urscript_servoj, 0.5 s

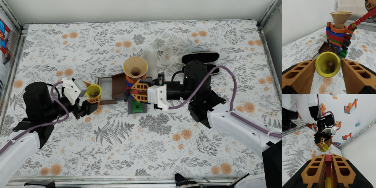R joints 29 91 50 30 -57 -50, 293 17 241, 6 99 -10, 77 2 64, 11. L joints -5 74 31 13 43 24, 330 166 154, 59 -73 -35, -78 -62 -2, 54. Camera 5 -2 845, 42 0 -91, -1 -100 -1
servoj([0.5094, 1.5838, 0.8708, 0.5267, -0.9897, -0.8701]) # right
rq_move(224) # right
servoj([-0.0818, 1.2889, 0.5368, 0.2240, 0.7504, 0.4168]) # left
rq_move(106) # left

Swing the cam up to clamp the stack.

servoj([0.4745, 1.6272, 0.9687, 0.4574, -1.0779, -0.6870]) # right
rq_move(255) # right
rq_move(138) # left
